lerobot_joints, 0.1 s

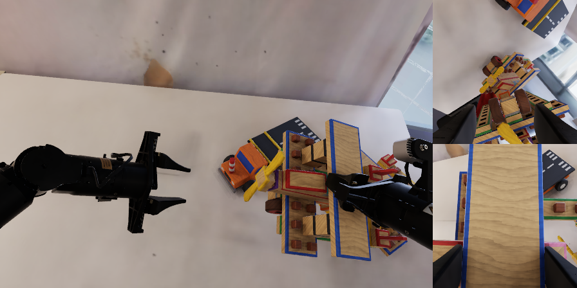R joints -3 54 -57 34 58 -12, 259 -219 326, 68 38 -63, 14 -91 -40, 63. L joints -22 68 -54 -49 46 -71, 249 64 277, 36 -71 -61, 83 -5 55, 49. Camera 2 -36 733, 60 8 -79, 13 -99 0
{"right_j1.pos": -3.4, "right_j2.pos": 54.0, "right_j3.pos": -56.6, "right_j4.pos": 33.7, "right_j5.pos": 57.5, "right_j6.pos": -12.2, "right_grip.pos": 63, "left_j1.pos": -22.2, "left_j2.pos": 67.6, "left_j3.pos": -53.7, "left_j4.pos": -48.8, "left_j5.pos": 45.9, "left_j6.pos": -71.1, "left_grip.pos": 50}

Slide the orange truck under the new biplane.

{"right_j1.pos": -3.4, "right_j2.pos": 54.0, "right_j3.pos": -56.6, "right_j4.pos": 33.8, "right_j5.pos": 57.5, "right_j6.pos": -12.2, "right_grip.pos": 23, "left_j1.pos": -23.7, "left_j2.pos": 70.9, "left_j3.pos": -57.1, "left_j4.pos": -44.8, "left_j5.pos": 45.8, "left_j6.pos": -61.2, "left_grip.pos": 50}
